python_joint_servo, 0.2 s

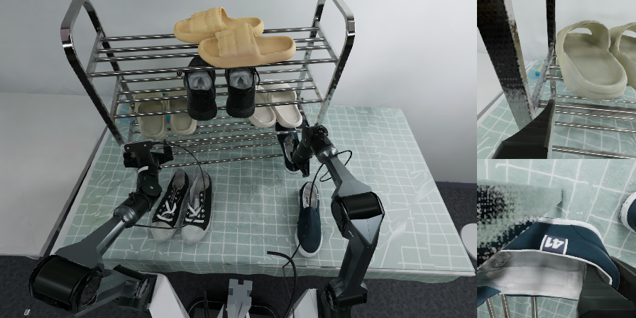R joints 14 112 -96 1 68 90, 422 -200 115, 14 4 -99, -96 -23 -14, 19. L joints -13 69 -38 -67 -31 50, 382 305 245, 93 26 -27, 27 -96 0, 92. Camera -113 10 907, 57 1 -82, 5 -100 3
right.servo_j([0.246, 1.956, -1.682, 0.017, 1.195, 1.568])
right.gripper.move(0.019)
left.servo_j([-0.222, 1.210, -0.661, -1.177, -0.536, 0.879])
left.gripper.move(0.092)

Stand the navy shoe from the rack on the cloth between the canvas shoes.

right.servo_j([0.248, 1.949, -1.692, 0.014, 1.198, 1.571])
right.gripper.move(0.000)
left.servo_j([-0.268, 1.224, -0.713, -1.280, -0.575, 0.970])
